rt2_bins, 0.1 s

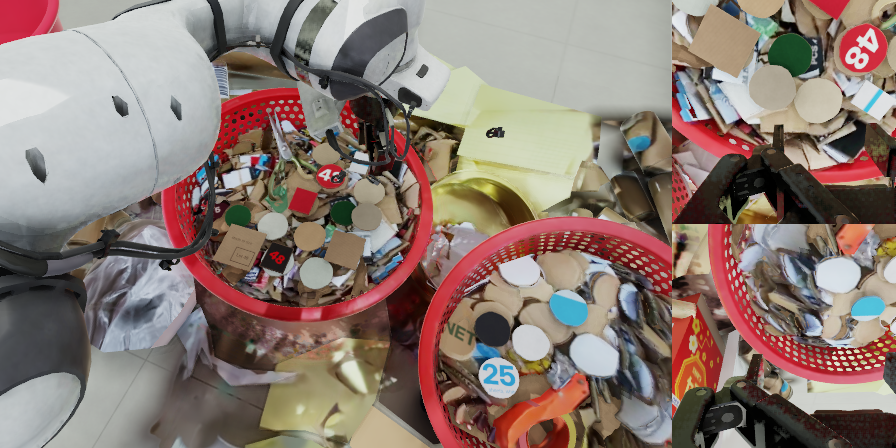R 351 -363 407, 51 1 -86, 1 100 2, 88. L 601 106 289, -1 1 -100, 84 54 0, 62. Camera 157 5 876, 46 17 -87, 33 -94 0

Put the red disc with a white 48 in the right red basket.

0 128 128 128 128 128 128 0 131 139 120 128 128 125 72
